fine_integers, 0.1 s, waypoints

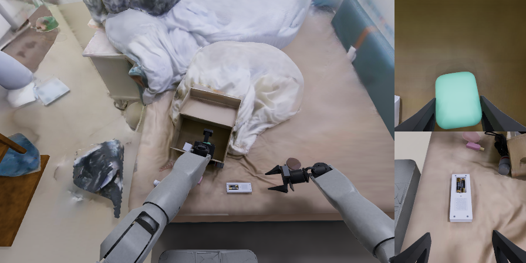R 445 -272 107, 0 84 -54, 100 0 1, 64. L 643 9 62, 59 -17 -79, -29 -96 -1, 44. Base. Camera 161 61 976, 54 -1 -84, 0 -100 0
44540,-27218,10746,-16086,-16196,-8945,6379,64333,926,6181,28569,-4277,9890,4443,0,0,0

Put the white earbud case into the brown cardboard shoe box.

44540,-27219,10747,-15986,-16221,-8925,6520,64954,793,5778,28587,-4237,9907,2962,0,0,8
